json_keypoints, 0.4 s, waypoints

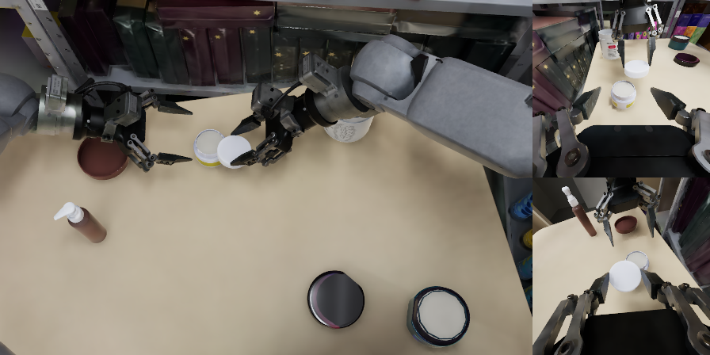R 473 186 83, -19 72 -67, 98 15 -11, 58. L 485 269 79, 17 -89 -42, -98 -19 0, 88. Camera 97 78 928, 36 5 -93, 14 -99 0
{"right": {"points": [495.9, 99.7, 162.6, 435.0, 180.3, 86.9, 511.8, 192.3, 78.3]}, "left": {"points": [465.0, 376.3, 129.7, 432.5, 259.2, 79.2, 538.3, 279.5, 79.0]}}

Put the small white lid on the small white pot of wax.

{"right": {"points": [487.8, 111.6, 164.3, 436.6, 184.3, 77.3, 500.1, 199.7, 77.3]}, "left": {"points": [468.6, 379.7, 127.4, 434.1, 263.6, 75.8, 540.6, 282.2, 76.1]}}
